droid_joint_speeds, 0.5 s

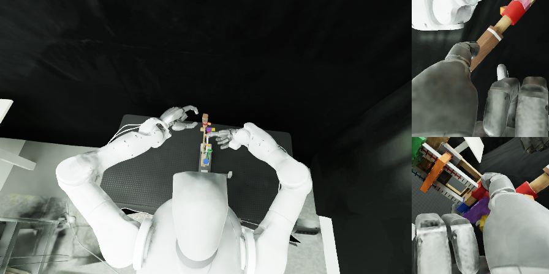R joints 108 -27 -39 69 31 21 -29, 508 -2 277, -28 96 -7, -22 0 97, 50, tips -48 -67 200, -45 -128 199, -21 -77 97, -3 -80 91, 17 -87 79. L joints 105 -53 -20 97 -50 -23 9, 536 68 413, 17 -86 -48, 97 5 24, 41, tips -47 76 197, -45 125 197, -20 80 100, 0 82 92, 19 85 84. Camera 52 -12 1242, 43 2 -90, 10 -99 2

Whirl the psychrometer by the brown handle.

[0.00, 0.00, 0.00, 0.00, 0.00, 0.00, 0.00, 0.95, 0.000, 0.000, 0.000, 0.000, 0.000, 0.000, 0.000, 0.000, 0.000, 0.000, 0.000, 0.000, 0.000, 0.000, 0.000, -0.02, 0.06, 0.00, -0.02, 0.00, -0.04, -0.02, 0.56, 0.000, 0.000, 0.000, 0.000, 0.000, 0.000, 0.000, 0.000, 0.000, 0.000, 0.000, 0.000, 0.000, 0.000, 0.000]
